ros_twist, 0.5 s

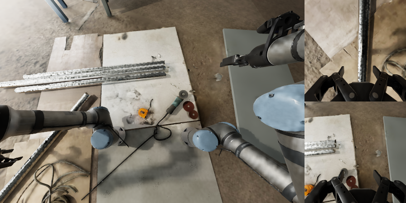R 370 -370 429, 45 -1 -89, -1 -100 1, 88. L -113 906 147, 0 2 -100, -49 -87 -2, 88. Camera 80 2 782, 27 1 -96, 1 -100 -1

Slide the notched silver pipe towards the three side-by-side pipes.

right_twist: {linear: {x: 0.000, y: 0.000, z: 0.000}, angular: {x: 0.00, y: 0.00, z: 0.00}}
right_gripper: {position: 0.088}
left_twist: {linear: {x: -0.009, y: -0.001, z: -0.004}, angular: {x: -0.01, y: 0.00, z: -0.01}}
left_gripper: {position: 0.088}
